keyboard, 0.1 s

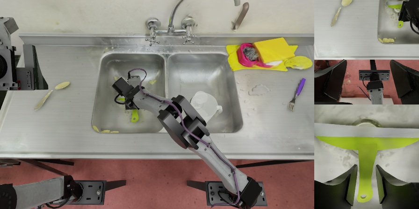R -114 834 342, -10 90 43, 99 7 9, 36. L -341 402 223, 0 89 46, 100 0 0, 87. Camera 870, 0 92 38, 100 0 0

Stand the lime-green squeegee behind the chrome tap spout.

R> d1 r20 s10 k5 e2 j5 x36 L> d11 f1 s2 i3 e3 l1 x1
